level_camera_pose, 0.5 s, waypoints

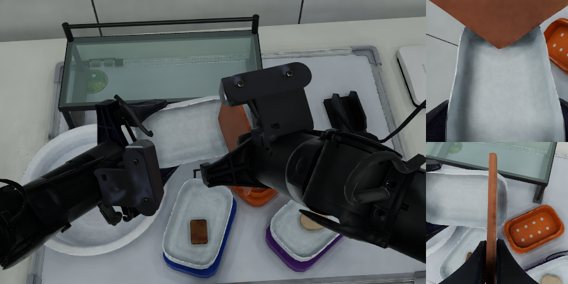R 36 480 287, -26 76 59, 94 7 33, 6. L -70 536 335, 59 39 70, 15 81 -57, 77. Camera 729, -1 85 52, 100 1 0
R509620322474576559594507533006 L483634334559539570515581443077

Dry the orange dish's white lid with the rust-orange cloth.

R506619320471576558593509535000 L483634334559539570515581443066
